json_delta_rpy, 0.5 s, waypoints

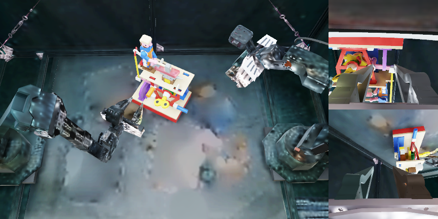R 193 -236 231, 40 48 -78, -78 62 -2, 37. L 166 64 69, 88 -48 0, 48 88 -3, 40. Camera -313 -21 961, 45 -1 -89, -1 -100 1

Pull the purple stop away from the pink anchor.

{"right": {"position": {"x": 0.0, "y": -0.2, "z": -0.1}}, "left": {"position": {"x": 7.1, "y": 1.1, "z": -9.9}, "rotation": {"roll": 0.8, "pitch": 0.4, "yaw": 0.5}, "grip": 0.73}}
